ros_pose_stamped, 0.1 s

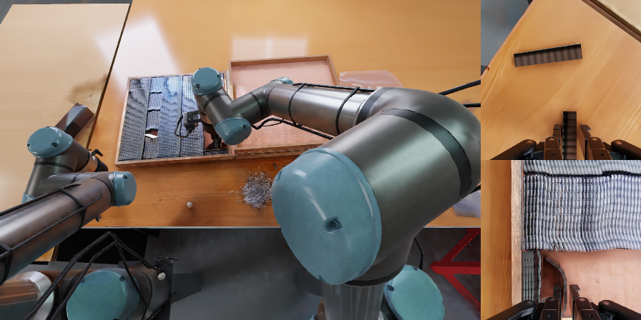R 466 108 25, 0 0 -100, 100 5 0, 13. L 311 450 14, 0 0 -100, 83 56 0, 25. Camera 48 24 787, 42 1 -91, -1 -100 -2
right_pose: {position: {x: 0.4659, y: 0.1083, z: 0.0252}, orientation: {x: 0.689, y: 0.725, z: 0.001, w: 0.002}}
right_gripper: {position: 0.0130}
left_pose: {position: {x: 0.3109, y: 0.4502, z: 0.0140}, orientation: {x: -0.470, y: -0.883, z: 0.000, w: 0.001}}
left_gripper: {position: 0.0251}

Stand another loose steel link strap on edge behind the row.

right_pose: {position: {x: 0.4639, y: 0.1092, z: 0.0419}, orientation: {x: 0.689, y: 0.725, z: 0.002, w: 0.002}}
right_gripper: {position: 0.0185}
left_pose: {position: {x: 0.3112, y: 0.4502, z: 0.0137}, orientation: {x: -0.470, y: -0.883, z: -0.001, w: 0.000}}
